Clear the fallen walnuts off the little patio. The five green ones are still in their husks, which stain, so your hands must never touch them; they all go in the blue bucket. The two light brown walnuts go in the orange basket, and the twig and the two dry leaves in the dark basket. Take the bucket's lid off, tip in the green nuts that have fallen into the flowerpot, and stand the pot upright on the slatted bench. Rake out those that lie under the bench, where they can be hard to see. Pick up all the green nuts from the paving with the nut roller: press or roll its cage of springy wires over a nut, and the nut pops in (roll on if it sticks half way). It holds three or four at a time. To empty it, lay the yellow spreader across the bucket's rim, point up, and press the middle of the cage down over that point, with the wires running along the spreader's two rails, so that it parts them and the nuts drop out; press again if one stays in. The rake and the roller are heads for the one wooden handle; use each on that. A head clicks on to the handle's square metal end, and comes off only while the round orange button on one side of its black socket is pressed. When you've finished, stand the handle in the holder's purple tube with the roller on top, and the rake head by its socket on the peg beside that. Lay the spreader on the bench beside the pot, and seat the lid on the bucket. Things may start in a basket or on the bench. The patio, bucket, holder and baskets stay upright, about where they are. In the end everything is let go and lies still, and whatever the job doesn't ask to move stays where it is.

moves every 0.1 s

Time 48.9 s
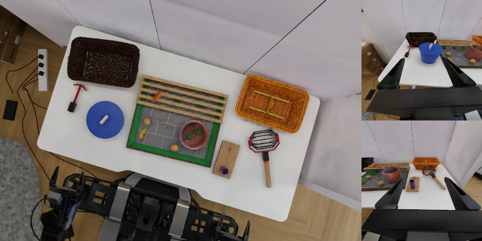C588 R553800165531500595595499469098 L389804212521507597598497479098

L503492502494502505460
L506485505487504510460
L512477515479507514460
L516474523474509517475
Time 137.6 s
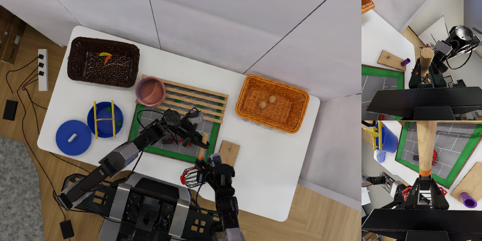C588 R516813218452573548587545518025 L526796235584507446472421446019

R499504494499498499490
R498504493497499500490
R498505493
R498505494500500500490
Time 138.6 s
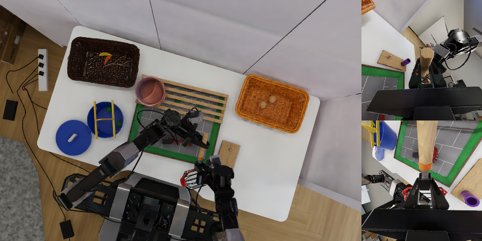C588 R516815216452574547587545519025 L526797235584507446472421446019

R499500498
hold
hold
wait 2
R498505493
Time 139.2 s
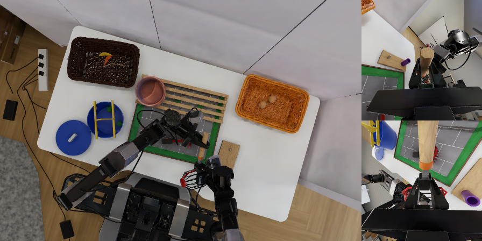C588 R515815215452574547587545519025 L526796235584507446472420446019

R497511485
R497514481
R498513482
R498508489
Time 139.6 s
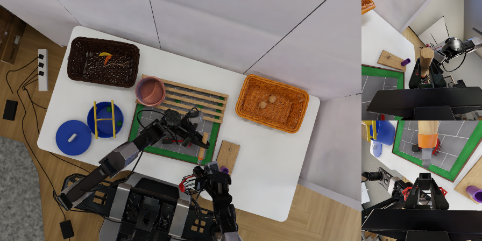C588 R514820208452574546587545519025 L526796235584507446472420446019

R499503496
hold
hold
hold
R513500495496499496490
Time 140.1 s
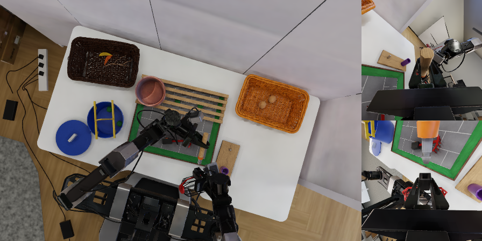C588 R515821207452576544588545519025 L526796235584507446472420446019

R526500488491498493490
R542499482486497490490
R550498479483497489490
R559500478479497487490
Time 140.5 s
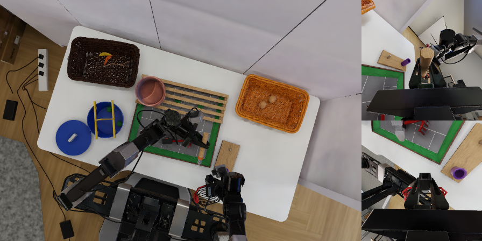C588 R530820198462589525592534518025 L526796235584507446472420446019

R564505477476497485490
R567511482475497485490
R568515485475496485490
R567523491475496486490
